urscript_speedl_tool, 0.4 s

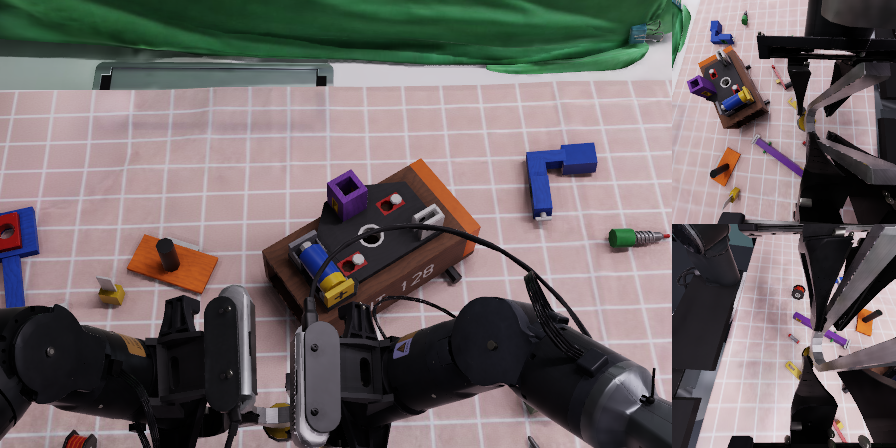R -29 722 229, -65 76 3, -5 -9 99, 38. L -79 695 225, 55 83 12, 6 10 -99, 14. Camera 861, 0 87 49, 100 0 0

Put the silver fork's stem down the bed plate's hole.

speedl(in_tool([0.002, -0.001, 0.000, 0.00, 0.01, 0.00]), a=5) # right
rq_move(255) # right
speedl(in_tool([0.000, 0.000, 0.000, 0.00, 0.00, 0.00]), a=5) # left
rq_move(255) # left
